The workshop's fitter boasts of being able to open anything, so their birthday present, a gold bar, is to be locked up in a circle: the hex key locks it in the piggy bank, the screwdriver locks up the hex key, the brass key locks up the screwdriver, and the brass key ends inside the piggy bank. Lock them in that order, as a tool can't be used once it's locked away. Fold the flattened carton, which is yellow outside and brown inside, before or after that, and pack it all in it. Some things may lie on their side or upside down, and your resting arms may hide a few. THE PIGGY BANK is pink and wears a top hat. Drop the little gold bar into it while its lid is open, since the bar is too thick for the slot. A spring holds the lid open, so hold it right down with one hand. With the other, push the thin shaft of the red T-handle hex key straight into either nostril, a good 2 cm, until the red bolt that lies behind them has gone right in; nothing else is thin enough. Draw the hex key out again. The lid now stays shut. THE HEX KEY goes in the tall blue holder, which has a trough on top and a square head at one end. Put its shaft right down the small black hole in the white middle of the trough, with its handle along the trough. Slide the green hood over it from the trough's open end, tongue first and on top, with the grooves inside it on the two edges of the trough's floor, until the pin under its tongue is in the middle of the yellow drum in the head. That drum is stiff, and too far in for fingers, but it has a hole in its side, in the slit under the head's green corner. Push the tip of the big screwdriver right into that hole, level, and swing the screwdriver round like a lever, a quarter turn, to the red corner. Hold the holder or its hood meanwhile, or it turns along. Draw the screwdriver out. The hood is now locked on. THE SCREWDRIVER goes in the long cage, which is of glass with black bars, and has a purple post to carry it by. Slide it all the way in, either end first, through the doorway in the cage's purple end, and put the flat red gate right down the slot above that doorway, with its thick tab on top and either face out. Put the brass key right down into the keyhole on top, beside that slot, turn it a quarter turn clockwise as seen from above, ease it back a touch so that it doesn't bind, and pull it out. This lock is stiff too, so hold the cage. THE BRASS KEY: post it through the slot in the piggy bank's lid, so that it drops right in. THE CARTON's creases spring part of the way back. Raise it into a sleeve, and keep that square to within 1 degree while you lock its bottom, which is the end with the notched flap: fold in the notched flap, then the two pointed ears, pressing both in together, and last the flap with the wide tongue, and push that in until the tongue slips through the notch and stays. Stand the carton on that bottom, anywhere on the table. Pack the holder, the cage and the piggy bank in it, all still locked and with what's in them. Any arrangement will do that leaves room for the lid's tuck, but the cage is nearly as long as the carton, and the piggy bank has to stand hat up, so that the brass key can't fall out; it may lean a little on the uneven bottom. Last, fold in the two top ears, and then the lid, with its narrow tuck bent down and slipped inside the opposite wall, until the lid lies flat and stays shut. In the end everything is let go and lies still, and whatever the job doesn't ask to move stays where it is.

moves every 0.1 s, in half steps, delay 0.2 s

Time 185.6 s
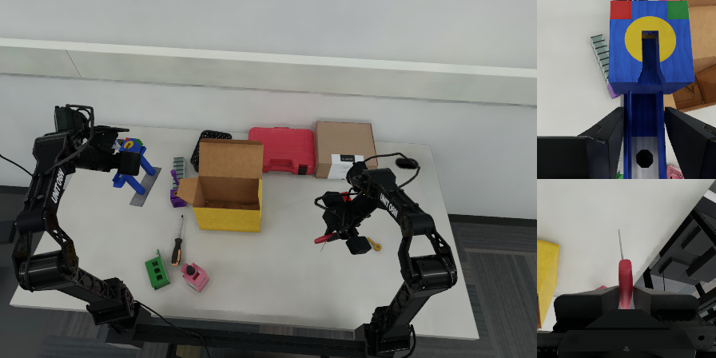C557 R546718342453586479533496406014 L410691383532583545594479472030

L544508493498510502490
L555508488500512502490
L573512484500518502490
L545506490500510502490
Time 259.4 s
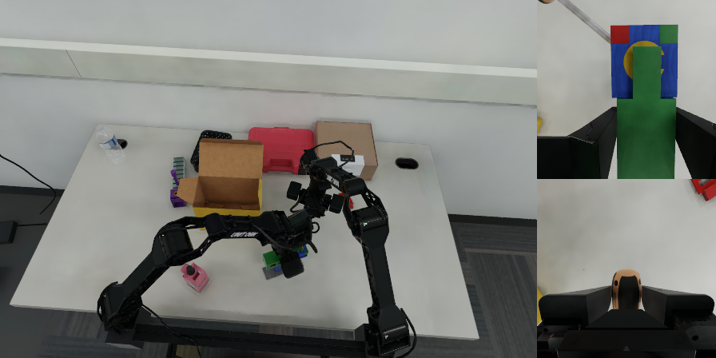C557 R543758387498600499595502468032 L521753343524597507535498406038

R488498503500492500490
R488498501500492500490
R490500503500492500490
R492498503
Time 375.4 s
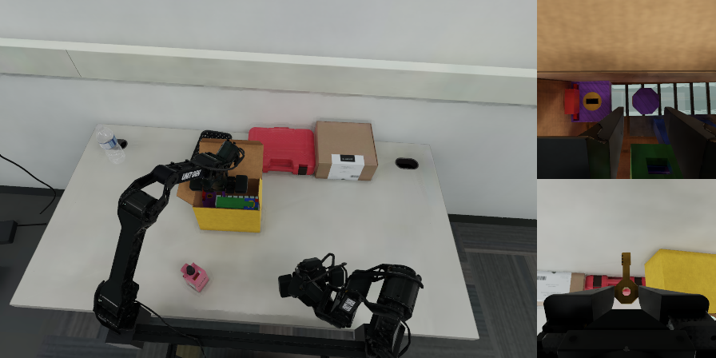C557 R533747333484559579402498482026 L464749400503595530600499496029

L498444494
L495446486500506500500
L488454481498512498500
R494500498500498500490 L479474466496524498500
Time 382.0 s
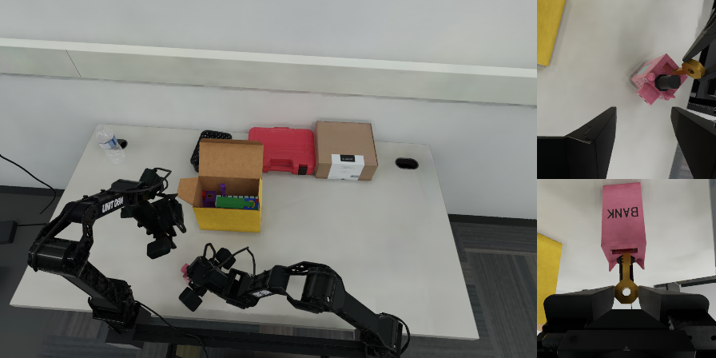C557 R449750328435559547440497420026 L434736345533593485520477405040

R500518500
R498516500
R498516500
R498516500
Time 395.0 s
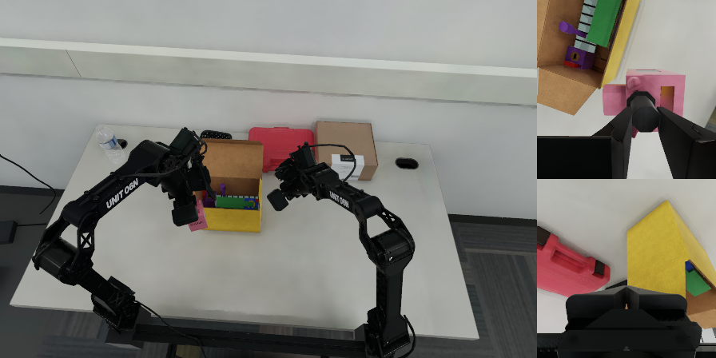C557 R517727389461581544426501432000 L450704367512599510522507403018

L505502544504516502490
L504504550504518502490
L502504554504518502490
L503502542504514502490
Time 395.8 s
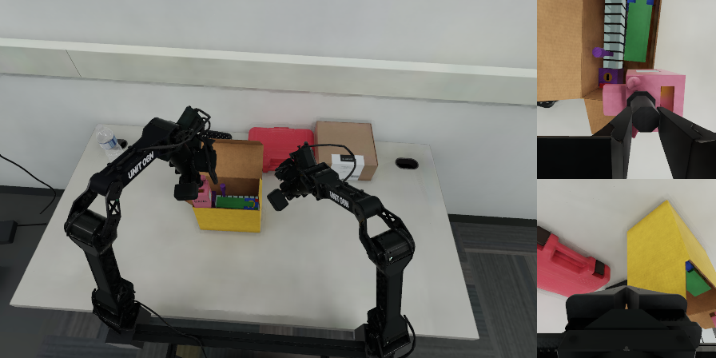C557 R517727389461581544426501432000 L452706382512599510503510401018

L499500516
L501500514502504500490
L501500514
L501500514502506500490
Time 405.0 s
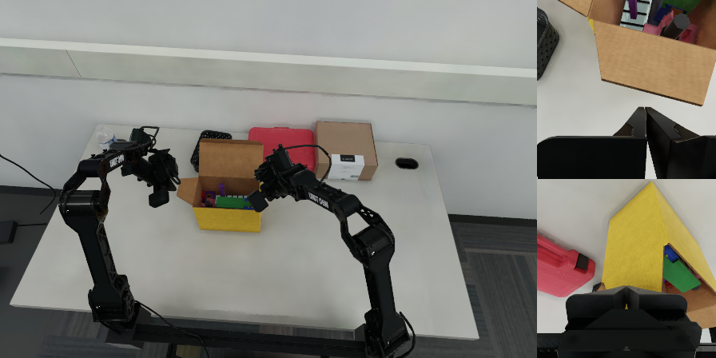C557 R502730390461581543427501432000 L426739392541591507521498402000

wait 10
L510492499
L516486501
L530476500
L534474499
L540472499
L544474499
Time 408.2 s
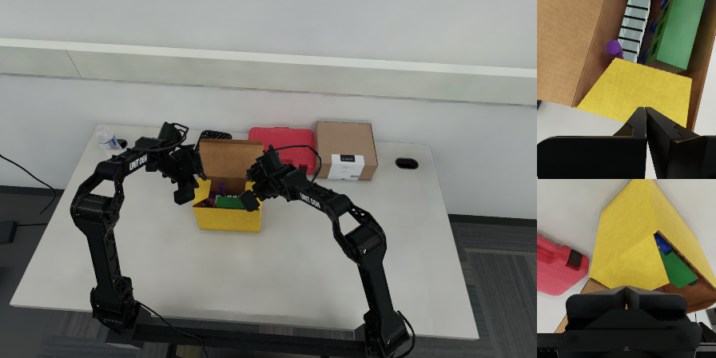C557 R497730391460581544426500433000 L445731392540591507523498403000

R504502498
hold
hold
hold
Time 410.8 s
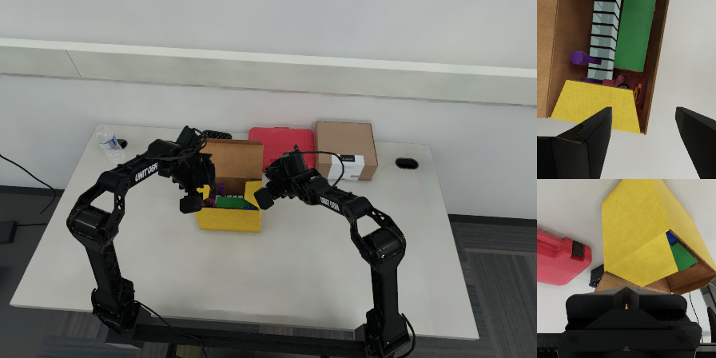C557 R505727394443567547429489431000 L454725377517598506508505400061

R513510559517478515500 L532486451502512524505
R514510547515484511500 L527488464503510518500
R516508547517484511500 L518490476503504512500
R516514555519482513500 L515492481503504510500
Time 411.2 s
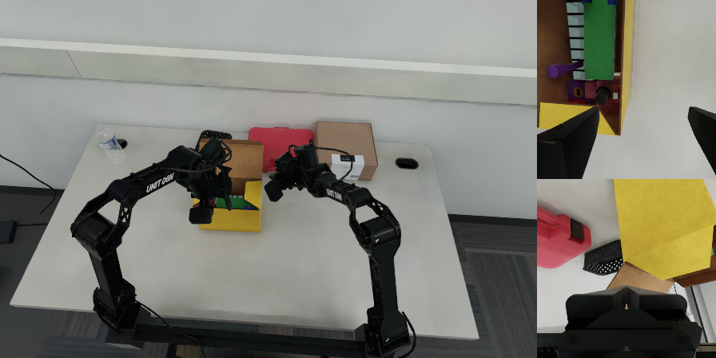C557 R508729404432557546438490422000 L460722369503600507499507400066

R515508543515486509500 L511496485501504508500
R502508546510492503500 L504498494
R488506555510494501500
R494510553510496501500
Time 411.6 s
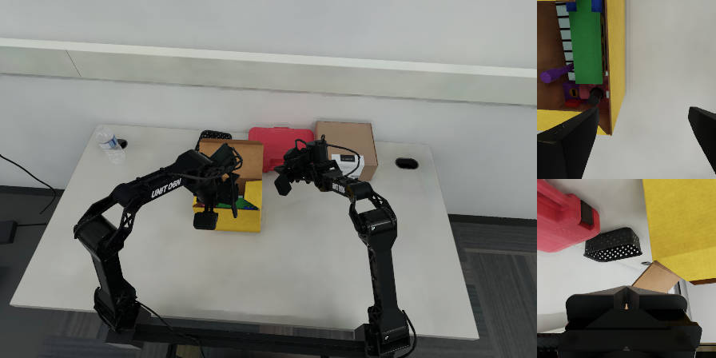C557 R509732413425548545446494416000 L462721366499600508497508400067

R493508545506498500500
R487506535502500498500
R486504531
R490508525502502498500
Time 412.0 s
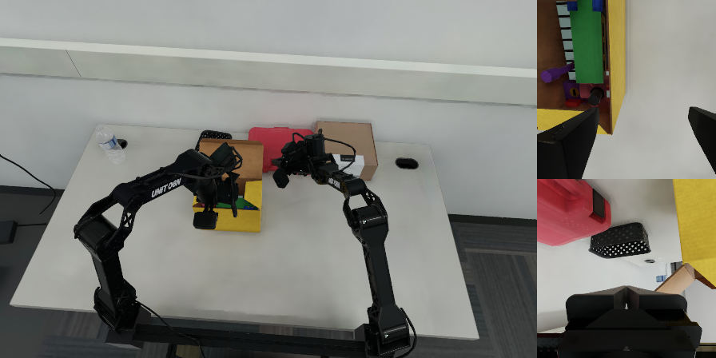C557 R507734424424547546447498415000 L462721366499600508497508400067

R492504521
R493502517
R497502510
R495500508502500498500
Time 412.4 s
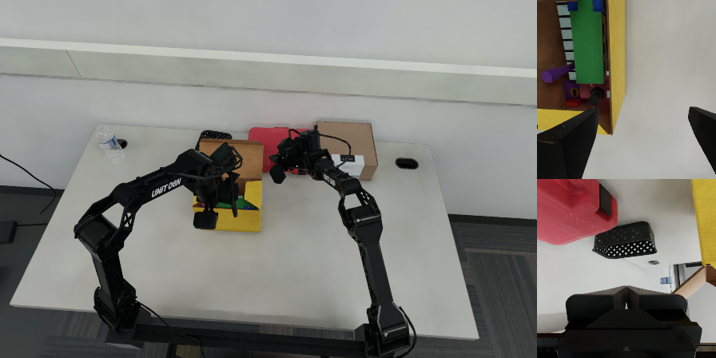C557 R506735427425547547446499416000 L462721367499600508497508400067

R495502508
R495502510
R495504510
R495502510
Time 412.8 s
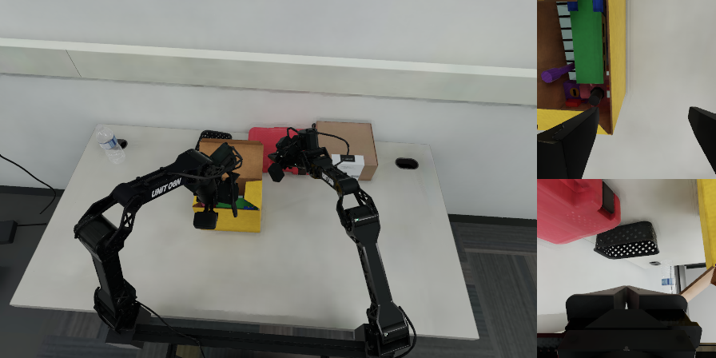C557 R504735429426547547446500416000 L462721367499600508497508400067

R496498506
hold
hold
hold
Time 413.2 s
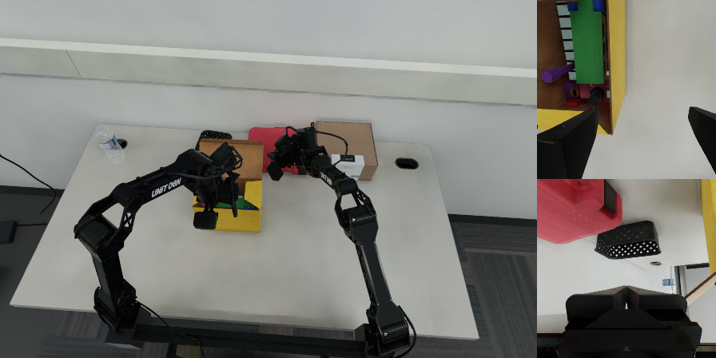C557 R504736430426547547446500416000 L462721367499600508497508400067

hold
R490500501
R478500502
R466498499
R458494499
R463488495
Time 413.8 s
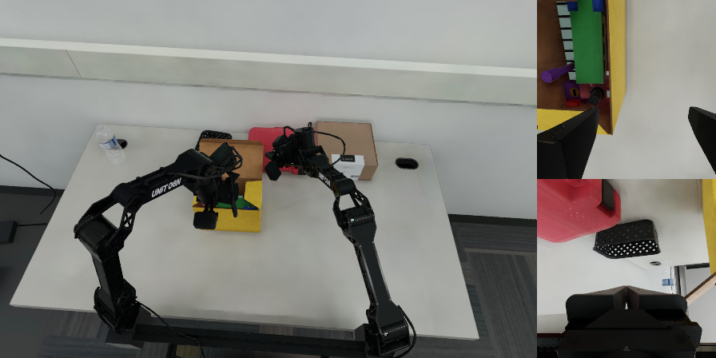C557 R500736430426547547447500415000 L462721366499600508497508400067

R469478488
R480464477
R492458471
R495454464
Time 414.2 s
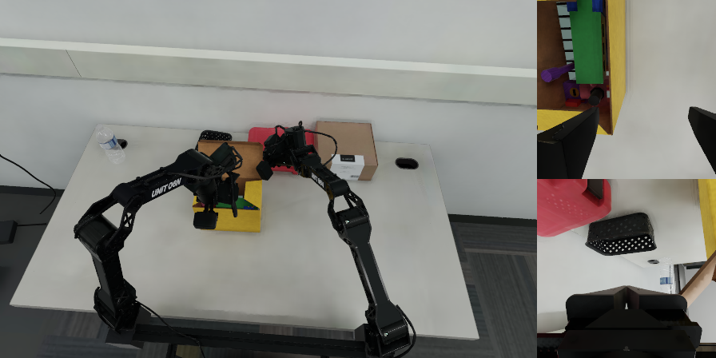C557 R495731427426548547446500416000 L462721366499600508497508400067

R497456460
R496462454
R496466450
R496476446
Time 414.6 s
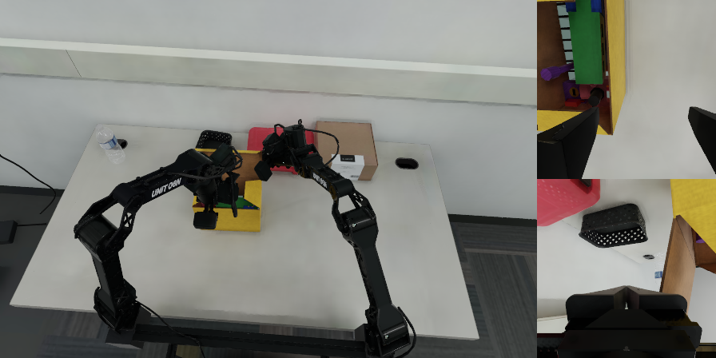C557 R494723419426548547446501416000 L462721366499600508497508400067

R498480444
R497492442
R495498440
R497510442
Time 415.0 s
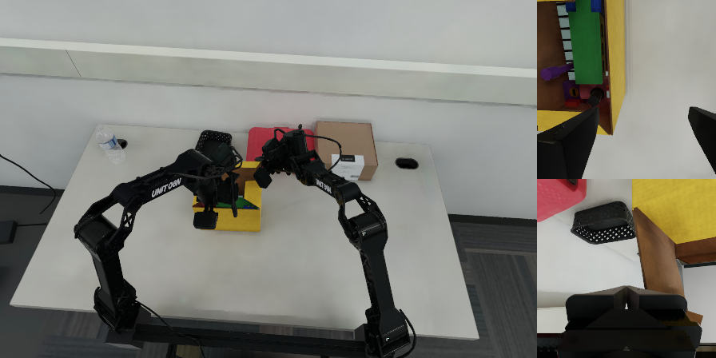C557 R494719408426548547446501416000 L462721366499600508497508400067

R498514444498502500500
R496522446
R496528448
R503534456
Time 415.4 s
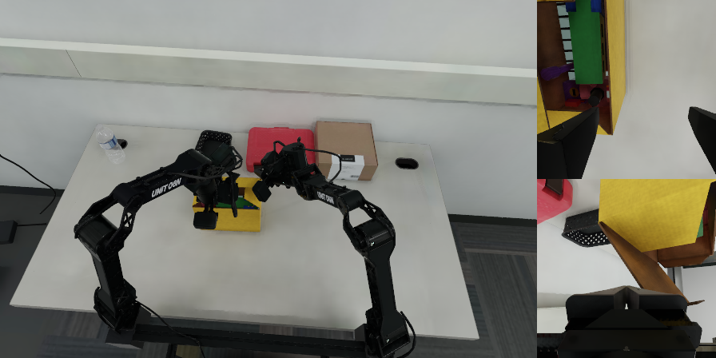C557 R493721399427548548446500416000 L462721366499600508497508400067

R507530461
R526520472
R540508479
R529502490
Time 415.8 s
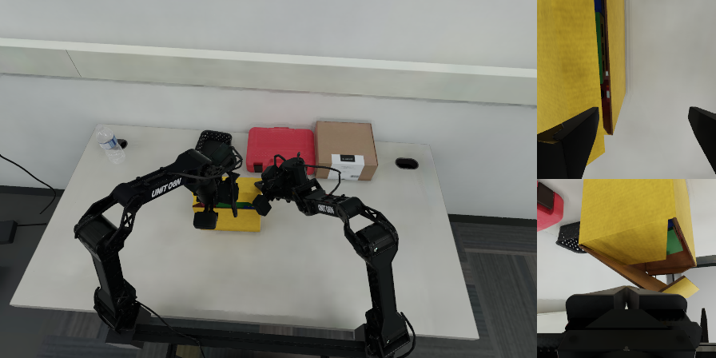C557 R495726391426548548446500416000 L462721366499600508497508400067

R524494496
R524488498
R528490498
R522492498
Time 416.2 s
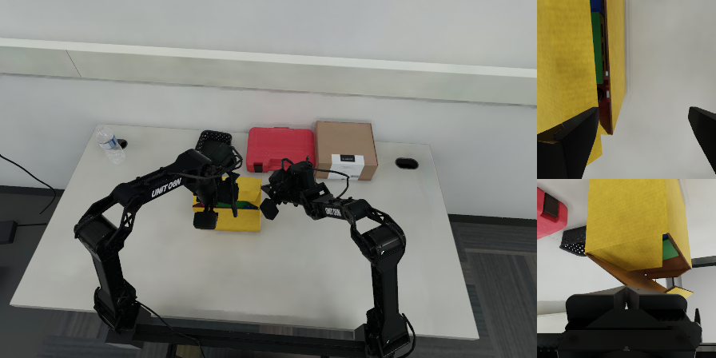C557 R501726389426548548445500416000 L462721366499600508497508400067

R518494499
R510498499
R510500499
R508498497500498498500
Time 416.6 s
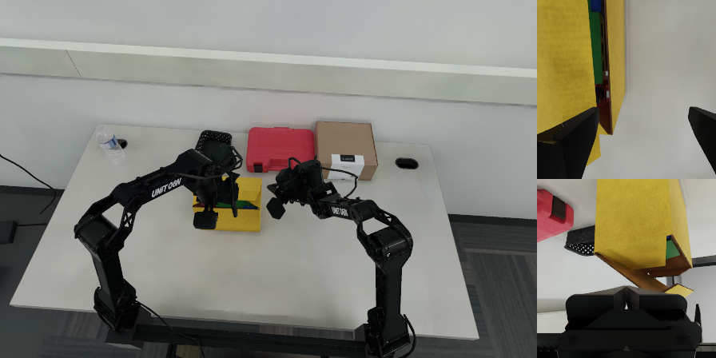C557 R505724389426548548445500416000 L462721366499600508497508400067

R512496499
R512494499
R512496499
R508498499
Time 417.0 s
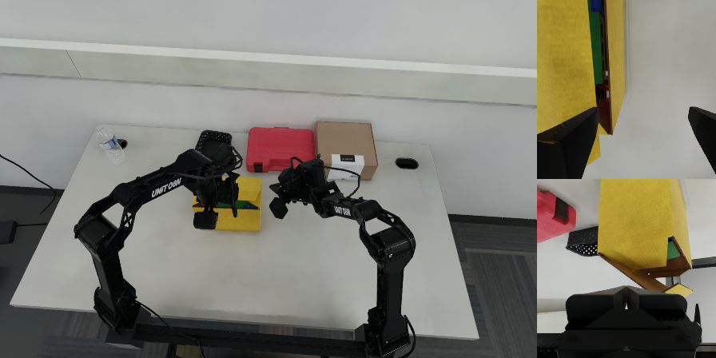C557 R507724389426548547446500416000 L462721366499600508497508400067

hold
hold
hold
hold
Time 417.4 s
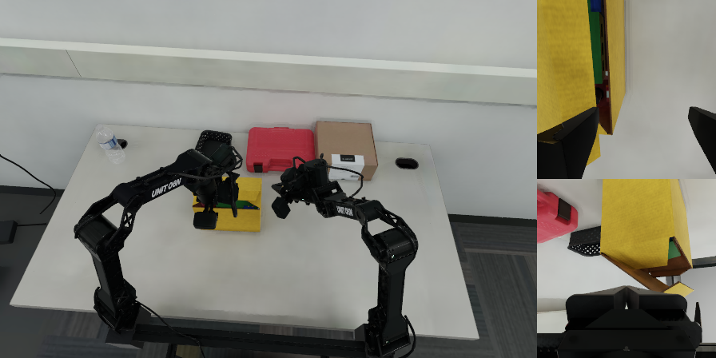C557 R508723389426548547446500416000 L462721366499600508497508400067

hold
L507500515
L512500529
L524498548
L527498558
L526500556
L524506550502498500500
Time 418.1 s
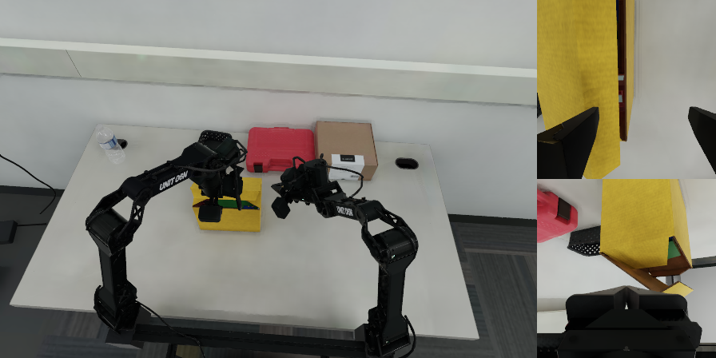C557 R508723389426548547446500416000 L466721375499600508497508400067

L519516535
L512524523
L503528512
L504528504
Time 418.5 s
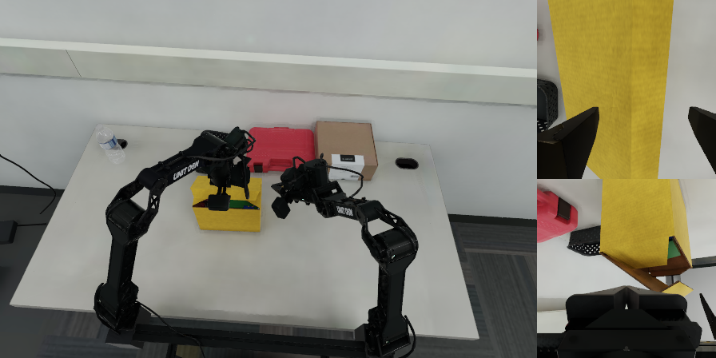C557 R508723389426548547446500416000 L469724382499600509498509400067

L500526500502500500500
L500524498504500500500
L502522498506500500500
L500520500506500500500
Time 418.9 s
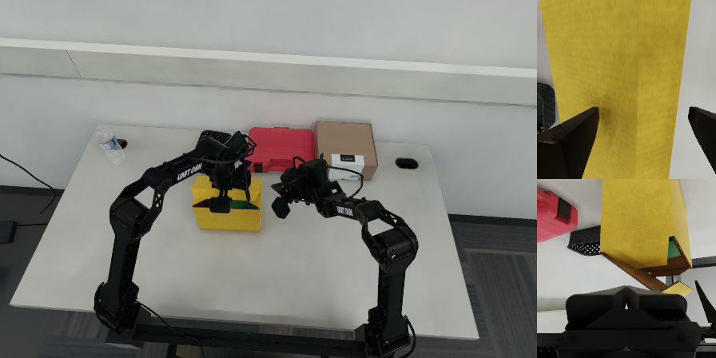C557 R508723389426548547446500416000 L469729383499599510498510401067

L500520498506500500500
L500522498
L500520498506500502500
L500518500506500502500
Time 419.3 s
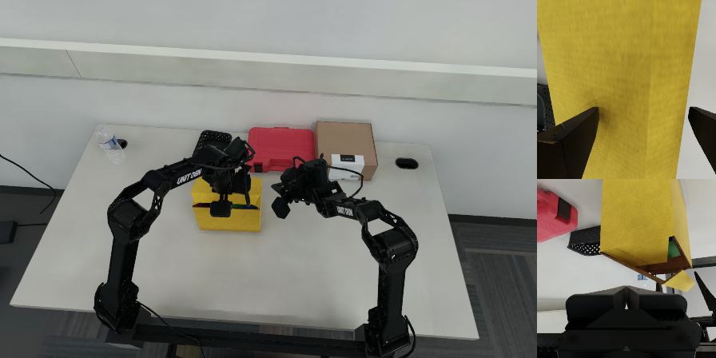C557 R508723389426548547446500416000 L470733383500599515498515401067

L500512500
L500508502506500500493
L498508504510500499493
L500510506512500499492
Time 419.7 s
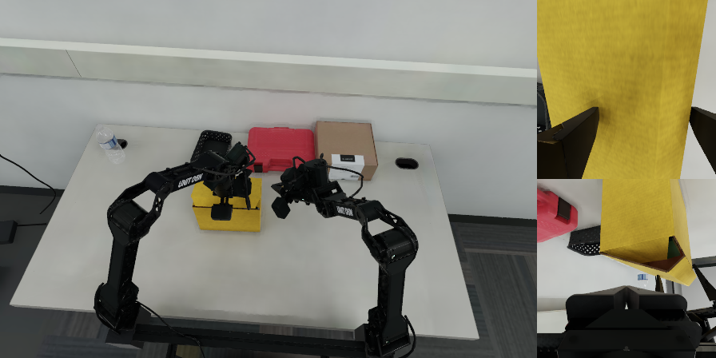C557 R508723389426548547446500416000 L470736383499598518498518402065

L499508508512500501493
L499508508512500501490
L501506508512500499492
L500504506510500499492
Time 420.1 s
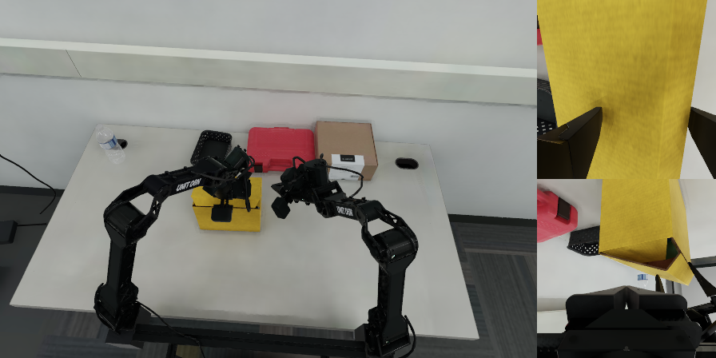C557 R508723389426548547446500416000 L470736385500596528498528404060

L498506502506500500493
L498506502502498502494
L500506500500500502495
L500506498
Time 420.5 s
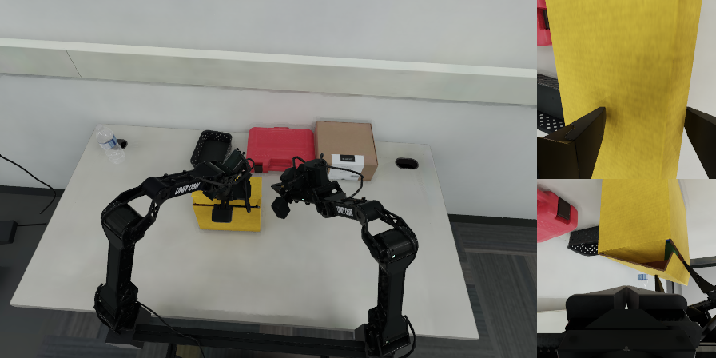C557 R508723389426548547446500416000 L470736386500594533498533406056

L498506498500500500506
L498504498
L498506496
L498504498
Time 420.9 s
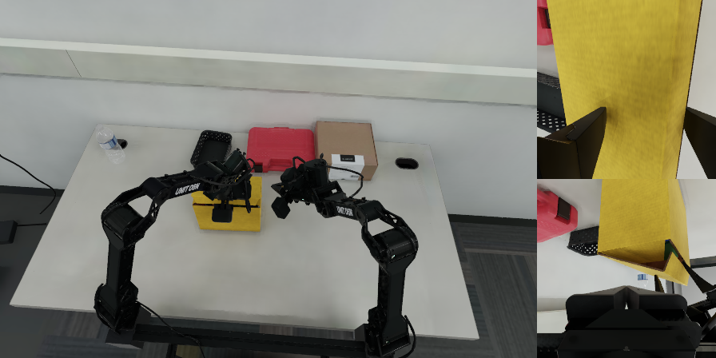C557 R508723389426548547446500416000 L470736386500594534498534406055

L498504498
L498506500
L498506498
L498504498
L498504498
L498506500
L498506498
L498506498496500500500
L498506496494500500504
L500506496
L498510494494500500490
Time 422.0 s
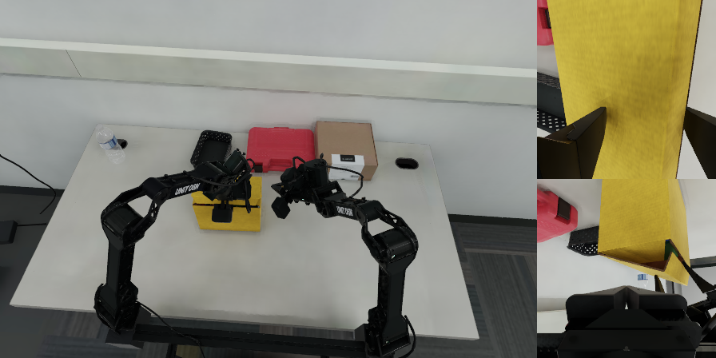C557 R508723389426548547446500416000 L470736386500594533498533406055

L499510492494500500490
L497510492494500502490
L499512492492500503500
L500508494494500500500
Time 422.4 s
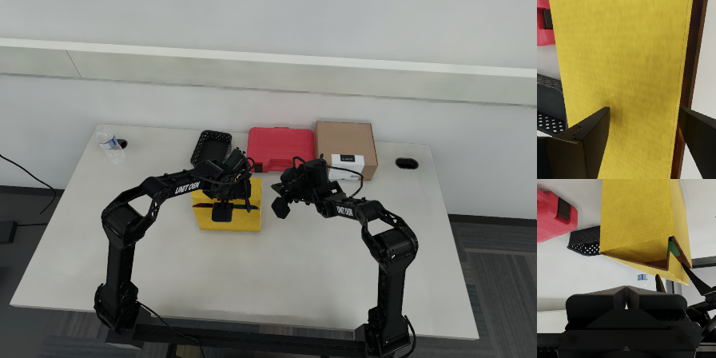C557 R508723389426548547446500416000 L470737386500595531498531405047

L498506494
L497506492496500500500
L498506494
L500506496
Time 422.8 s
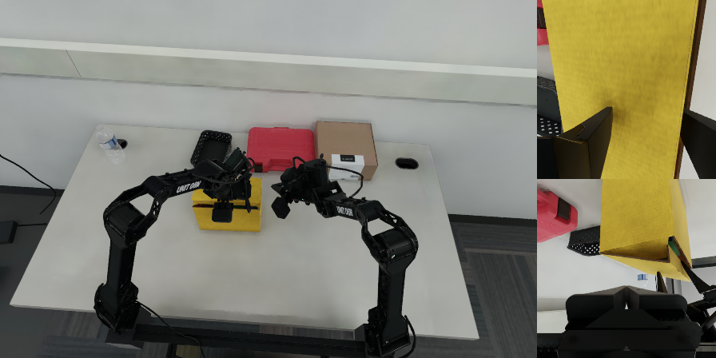C557 R508723389426548547446500416000 L470737385500596530498530404046

L500504494
L500506494
L498506496
L498506494
L500506496
L500506494
L500504496
L498506496
L500504496
L500506494
L498506496
L498506496
L498506494
L500504496
L498506496
L500506496
L500504496
L498506494
L498506496
L500506494
L500506496
L500506494496502500500
L498504496
L498504496494500500500
L500506496
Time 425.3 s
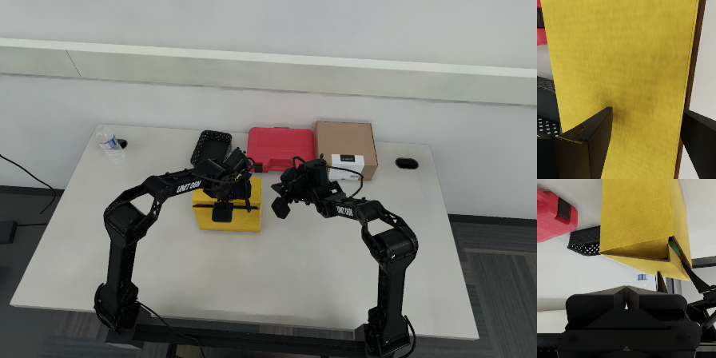C557 R508723389426548547446500416000 L470738385500596528498528404046

L500506496
L500506496494502500500
L500506496
L498506496
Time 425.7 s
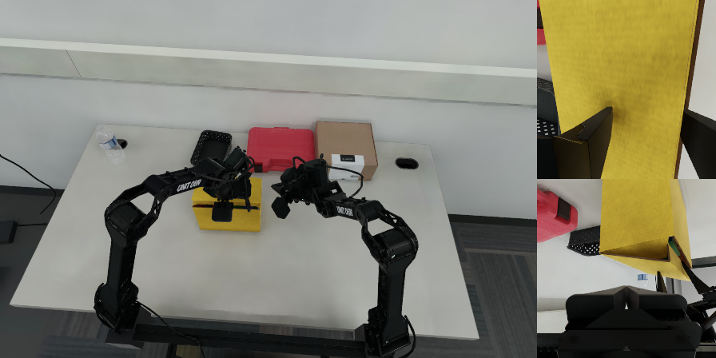C557 R508723389426548547446500416000 L470737385500596526498526404046

L498506494
L498506496
L498506494
L498506496
L498508496
L500506496
L498506496
L498506494
L498506494
L498506496
L500506496
L500506496
L500506496
L500506496
L500504498
L498506496
L500504496
L500506496
L500504496
L500504498
L498506496
L500506498
L500506498
L500504498
L500504496
L500504496
L500506496
L500504498
L498504498
L500506496
L500506498
L498506496
L500506496
L498504498
L498504496
L498506496498500502504
L500504498
L500504498
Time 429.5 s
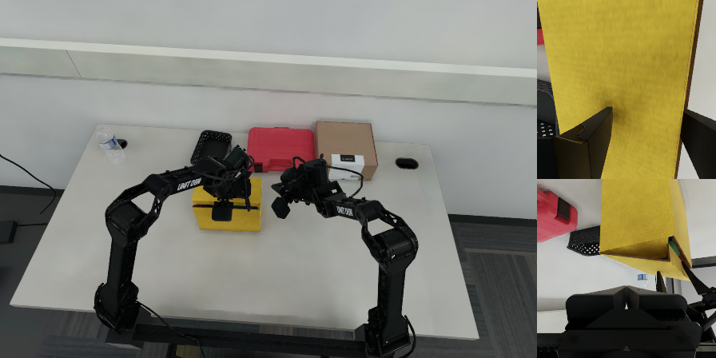C557 R508723389426548547446500416000 L470737385500597525498525403047

L500500498
hold
hold
hold
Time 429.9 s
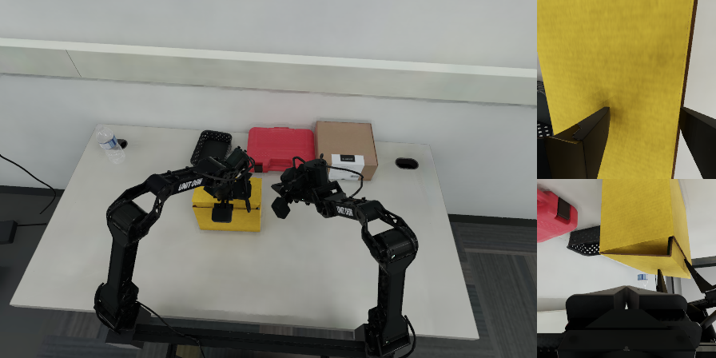C557 R508723389426548547446500416000 L470738384499597524498524403050

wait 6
L500500502498500500500
L500500502496500500500
L500500502492500499500
L500502500490500499500
L502502500488500501500
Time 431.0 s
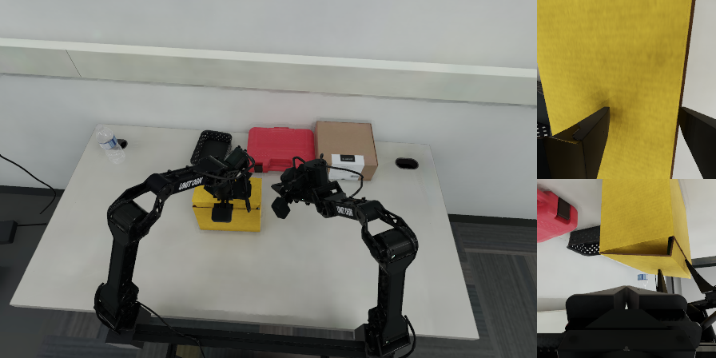C557 R508723389426548547446500416000 L470738384499598521498521402050

L502502498488500501500
L500502498488500501500
L500502500490500499500
L500504500490500499500
